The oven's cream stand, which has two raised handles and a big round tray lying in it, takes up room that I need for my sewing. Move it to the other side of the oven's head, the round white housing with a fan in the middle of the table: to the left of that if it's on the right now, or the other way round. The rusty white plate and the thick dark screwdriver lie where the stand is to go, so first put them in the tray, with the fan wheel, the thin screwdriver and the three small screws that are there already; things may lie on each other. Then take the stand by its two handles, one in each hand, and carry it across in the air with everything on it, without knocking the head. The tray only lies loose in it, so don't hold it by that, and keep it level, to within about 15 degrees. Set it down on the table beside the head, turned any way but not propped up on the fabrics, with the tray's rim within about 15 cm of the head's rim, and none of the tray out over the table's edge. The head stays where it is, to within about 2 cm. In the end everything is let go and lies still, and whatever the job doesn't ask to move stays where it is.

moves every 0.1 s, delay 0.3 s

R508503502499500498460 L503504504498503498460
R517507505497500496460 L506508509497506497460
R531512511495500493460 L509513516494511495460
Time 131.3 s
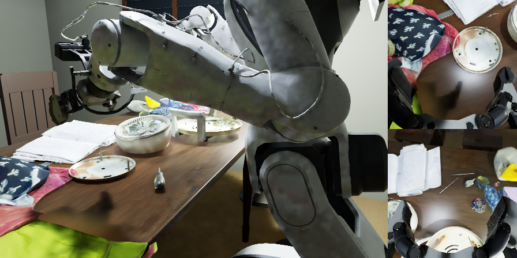C515 R458508562421555526531499595121e566524538 L436539411442560555570501572120e545525359

R541516514494501491466e536490523 L512518521492515493460
R553519518492501489478e548485527 L515522527489519492463
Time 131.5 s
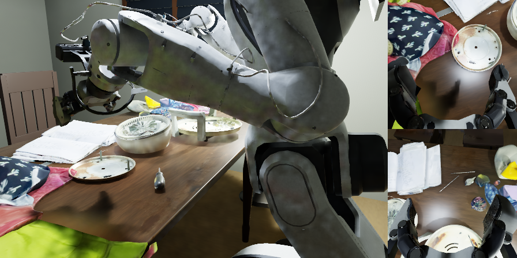C515 R460509563422557525531500595099e567524538 L437540412445562556572501570098e544524358

R562523522491501487491 L518527530486521492478
R564524523489502487500 L519527532485523493493e447488480
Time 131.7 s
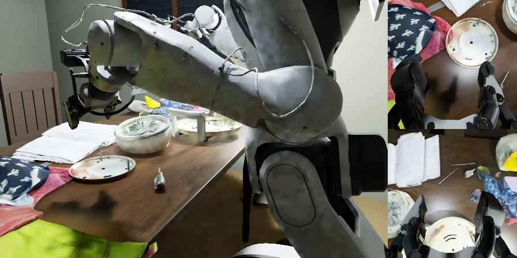C515 R466512564425563522530503595071e571523541 L439543416452567557577501563070e540524356

R565525523489503487500e562468520 L519527533485523493500e441484483
R566525523488503487500e559467513 L518528529484522495500
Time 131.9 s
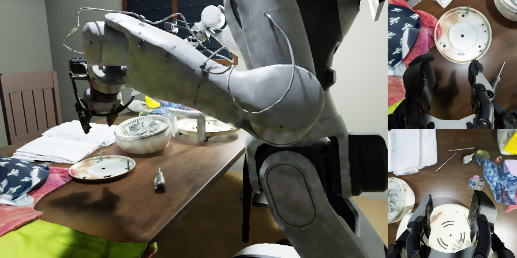C515 R477516568431570517531507595057e581520547 L443548421465575556585501552044e532523353

R567526523487503487500 L517526529485521496500
R566526524487504487500 L514520525488518498500e455491509
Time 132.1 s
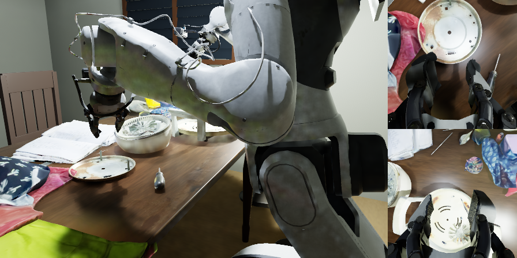C515 R493522572439579509532514594056e596513552 L448556429482584551594500533041e519521350

R566526522486505488500e543467499 L510515521491514499500e461488506
R564525521486505489500e538466498 L506511511493509500500
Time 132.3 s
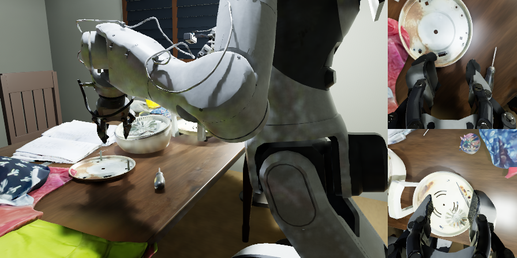C515 R503525575445583504534518592056e604508553 L451560433489588545597500522041e512520350

R562525520487505489500 L505507509495506500500
R551521516489504491500 L502504505497503500500e483489498
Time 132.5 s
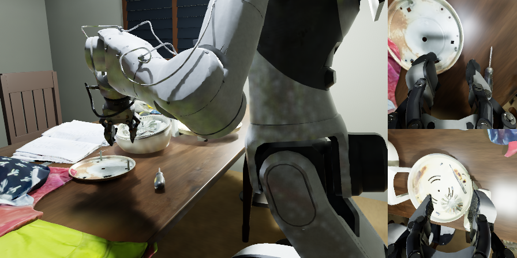C515 R516530580452587496538525589056e613503553 L453564438496592539599500511041e504519352

R541517513491503493500 L500501503e482484491
R528512509493502495500 L497500498
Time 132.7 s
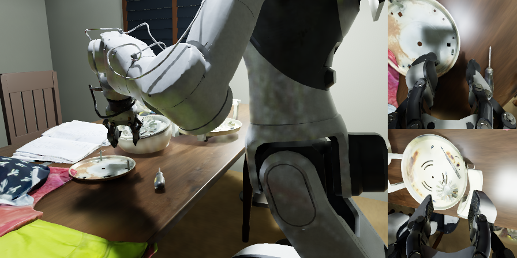C515 R531536585459590487544532584056e621496553 L455566440498594534600500504041e498517353

R520508506495502496500 L500500500
R510504503 Le493491494
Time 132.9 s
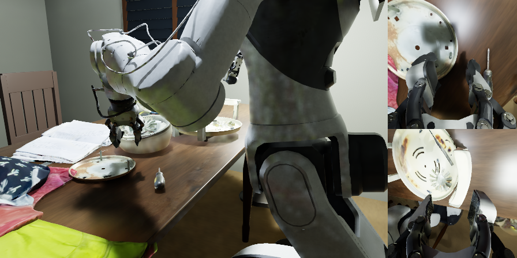C515 R538539587462591483546534582056e624493553 L455567442499594534600500503041e496516353

R504502502 Le493491494
R500500500 L499500498
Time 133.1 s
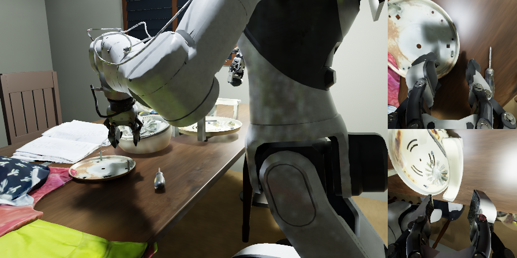C515 R543541588465591479548537580056e625490553 L455567441499594534600500503041e494513352

hold
hold
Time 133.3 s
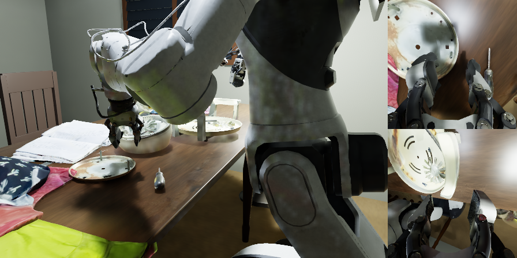C515 R545542589466592478549537579056e625488553 L455567441499594534600500503041e493512351

hold
hold
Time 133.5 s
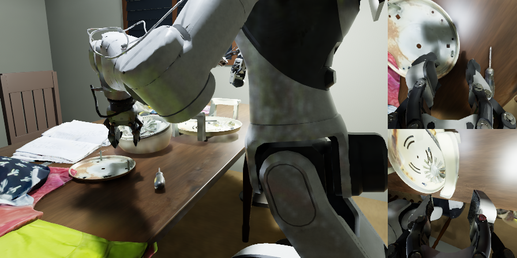C515 R545542589466592478549537579056e625488553 L455567441499594533600500503041e493512351

L500509501
L499518502
L501529502500498499500
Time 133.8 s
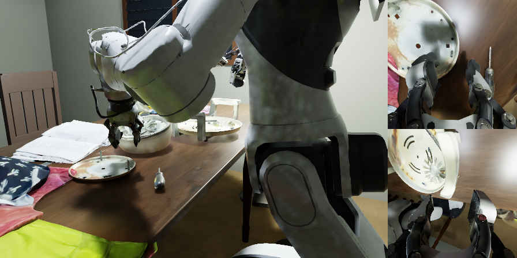C515 R545542589466592478549537579056e625488553 L455567441499594533600500503041e493512351

L502535502e502503502
L503529501500498499500e500500501
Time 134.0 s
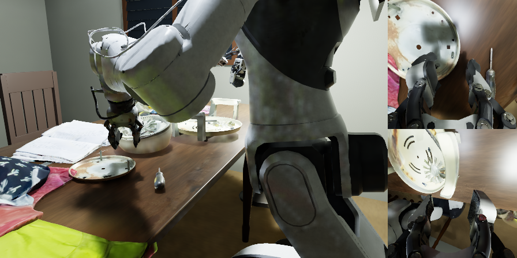C515 R545542589466592478549537579056e625488553 L454570442498594534600501503041e493512351

L501520498
L500510499500499500460
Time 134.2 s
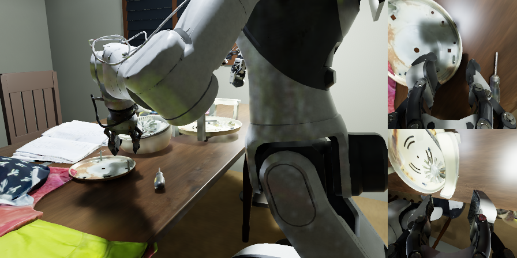C515 R545541589466592478549537579056e625488553 L455577443499594535600500505041e494513352

L501505499500500499460
L501502500500500500473
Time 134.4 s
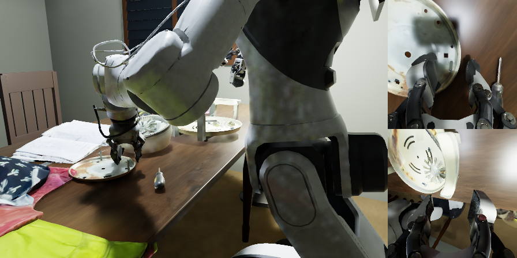C515 R545541589466592478549537579056e625488553 L455580442498594534600500506041e494513352

L501501500500500500493
L501501500500500500495
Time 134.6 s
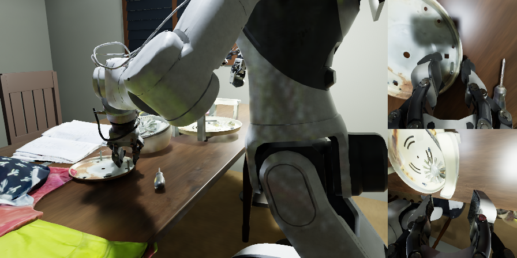C515 R545541589466592478549537579056e625488553 L455581442498594534600500506017e494514352

L501501500500500500495
L501501500500500500495
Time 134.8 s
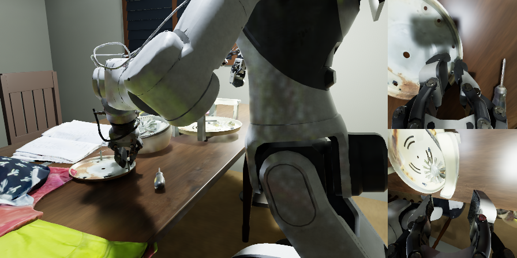C515 R545541589466592478549537579056e625488553 L455581442498594534600500506006e494514352

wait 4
L500491499
L499481498500501499495
L495463497
L491449496500502502495
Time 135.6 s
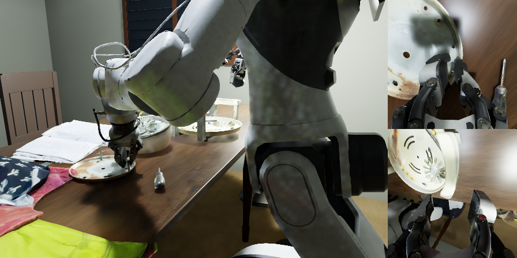C515 R544541589466592478549537579056e625488553 L455581442499594534600499506006e494513352

L491436498501503503495
L493430500501503502495e474468491
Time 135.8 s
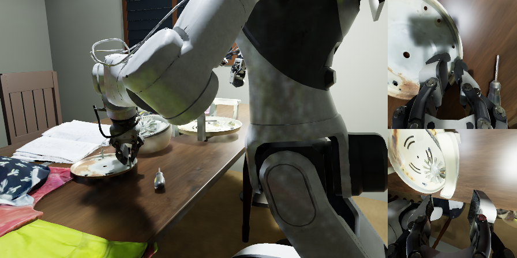C515 R544541589466592478549537579056e625488553 L456577441500594534600498505006e493512351

L504440514501504502495e471475503
L513452526500504503495
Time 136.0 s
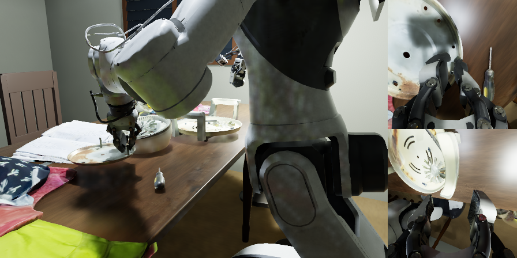C515 R544541589466592478549537579056e625488553 L455566440501594534600498504006e491509349

L531472544501505501495
L539485555501506501495e472500541
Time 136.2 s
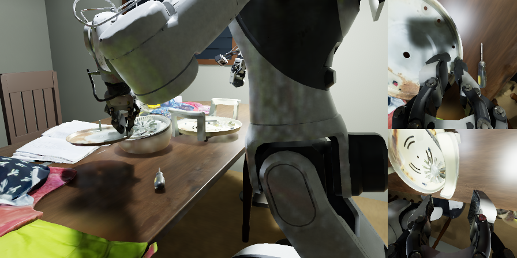C515 R544541589466592478549537579056e625488553 L455553441502594534600498502006e486504349

L545494558500507501495e470496547
L543496557501507502495
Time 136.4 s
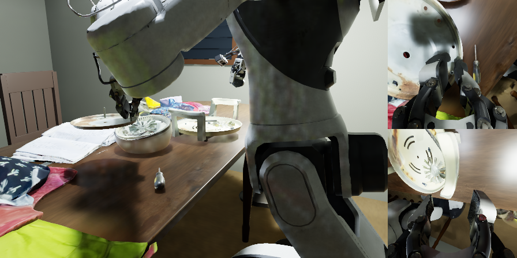C515 R544541589466592478549537579056e625488553 L461545450501594534600499500006e480503355

L545497558501506501495
L544498557500506500495e482494563
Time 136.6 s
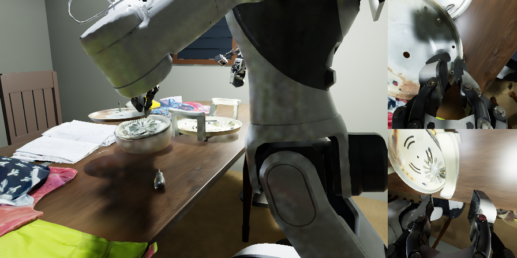C515 R544541589466592478549537579056e625488553 L468544458503594533600498497006e476504362

L543498557500506501495e488491566
L542497557500505502495
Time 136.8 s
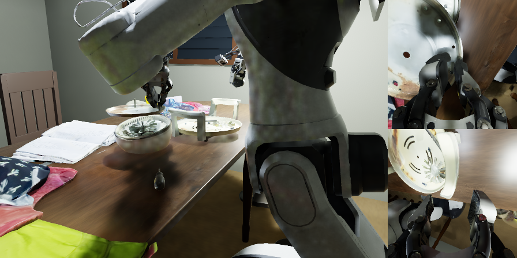C515 R544541589466592478549537579056e625488553 L477544470504594534600499493006e471504373

L543497557500506501495
L544498557500505500495
